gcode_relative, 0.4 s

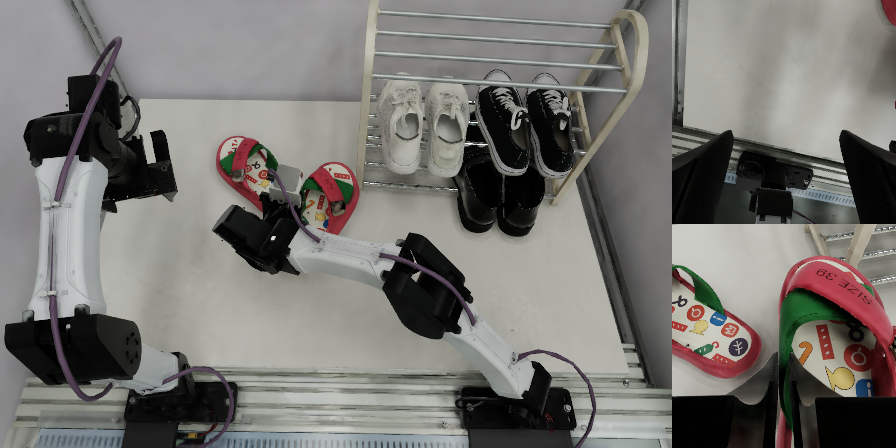R 373 109 131, 93 -26 -24, -27 -96 1, 6. L 278 357 281, 41 12 -90, 27 -96 -1, 86. Camera -170 26 975, 50 1 -86, 2 -100 0

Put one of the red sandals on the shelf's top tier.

T1 G91 G1 X-30.4 Y-8.1 Z62.9 A-0.5 B-0.1 C5.6 S0.0
T2 G91 G1 X0.0 Y0.0 Z0.0 A0.0 B0.0 C0.0 S86.6
